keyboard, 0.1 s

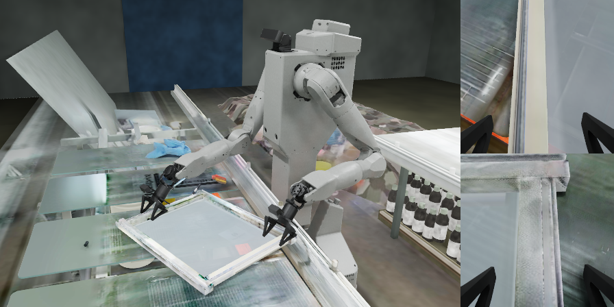R -362 861 1581, -51 72 -48, -68 1 73, 80. L 165 842 1353, -54 70 -47, -67 -2 74, 81. Camera 880, 0 34 94, 100 0 0

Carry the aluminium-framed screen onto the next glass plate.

R> w1 L> f4 w1 x1
